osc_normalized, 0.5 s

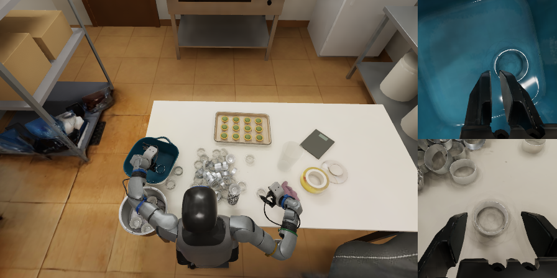R 201 -300 47, 63 52 -58, 64 -77 0, 63. L 366 265 57, 36 -24 -90, -55 -84 0, 10. Camera -193 -20 1123, 56 -1 -83, -3 -100 -1

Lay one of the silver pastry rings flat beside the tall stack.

[0.001, -0.001, 0.000, 0.000, 0.000, 0.000, -0.53, -0.004, 0.006, 0.042, 0.000, 0.000, 0.000, 0.76]
